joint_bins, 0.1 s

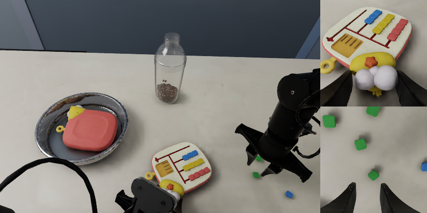R joints 18 99 -49 0 53 61, 254 -243 44, -2 0 -100, -73 -68 1, 28. L joints -82 121 -35 -63 -52 8, 178 -26 23, 74 -42 -52, -49 -87 1, 53. Camera 0 7 509, 68 -2 -73, 3 -100 4

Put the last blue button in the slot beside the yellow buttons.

119 122 137 126 126 118 73 128 128 128 128 128 128 34
